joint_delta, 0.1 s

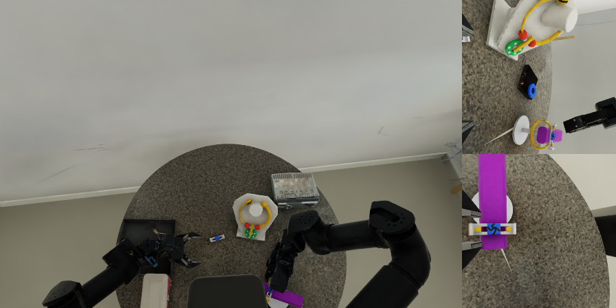R joints -102 -50 145 -123 -2 -10 46, 207 -174 172, -38 17 -91, 37 93 1, 27. L joints -23 48 -68 -79 32 -24 -45, 329 86 114, 0 -94 -34, -100 0 0, 87. Camera 48 -6 1388, 48 -3 -88, -4 -100 1

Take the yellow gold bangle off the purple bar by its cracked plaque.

R504510500510497490503501 L500500500500500500500501
